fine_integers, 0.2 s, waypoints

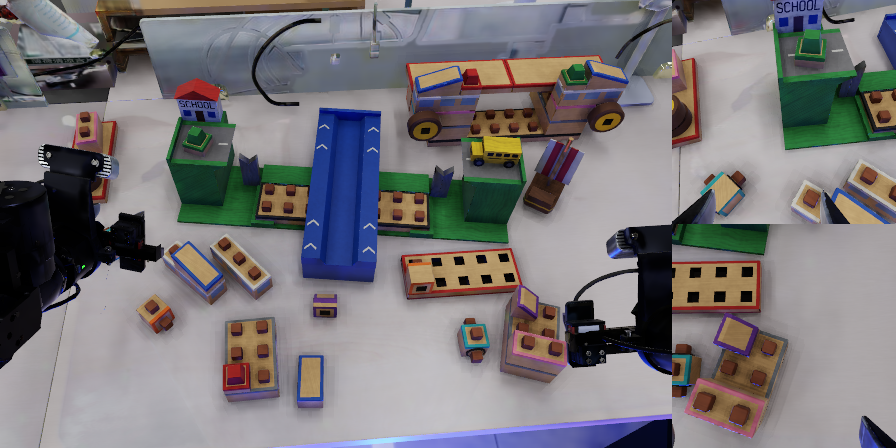R 252 -304 157, 59 7 -80, 8 -100 -3, 85. L 383 240 163, 83 -14 -54, -19 -98 -4, 52. Camera -2 0 710, 56 -2 -83, -2 -100 1
25243,-30417,15709,-29283,-1059,-9703,8542,38268,24045,16299,26866,-2887,14773,5186

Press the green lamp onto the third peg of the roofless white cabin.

25818,-31144,17526,-28043,-3587,-11309,8672,42807,22080,16584,28055,-3769,12018,5182
